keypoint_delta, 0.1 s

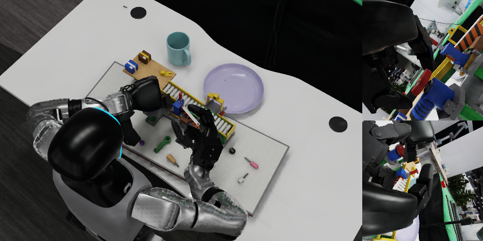R 9 1133 676, -68 -42 60, 67 -2 75, 52, tips -12 52 133, -11 115 131, -48 45 62. L -84 1218 793, 1 67 74, -100 -4 5, 51, tips 4 -56 133, 3 -115 132, -40 -46 63. Camera 1383, 0 86 50, 100 0 0

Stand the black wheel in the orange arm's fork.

R508472482489544512499535515t500501500 L498477499497501501509500499t500499500i500500500
